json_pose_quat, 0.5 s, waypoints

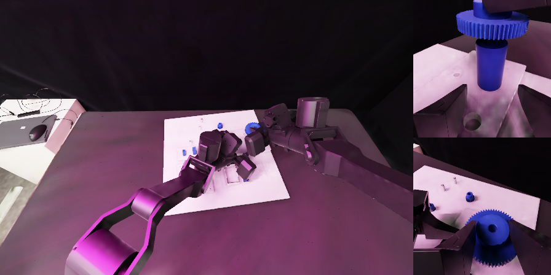R 544 -145 116, 73 45 -52, 53 -85 0, 29. L 524 -113 42, 57 -76 -30, -80 -60 0, 52. Camera 185 7 548, 60 1 -80, -1 -100 -3
{"right": {"position": [0.544, -0.145, 0.116], "rotation": [0.135, -0.838, -0.239, -0.472], "gripper": 0.029}, "left": {"position": [0.524, -0.113, 0.042], "rotation": [0.262, 0.722, -0.361, 0.529], "gripper": 0.052}}

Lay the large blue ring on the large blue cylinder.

{"right": {"gripper": 0.023}, "left": {"position": [0.545, -0.137, 0.039], "rotation": [0.265, 0.720, -0.364, 0.528]}}
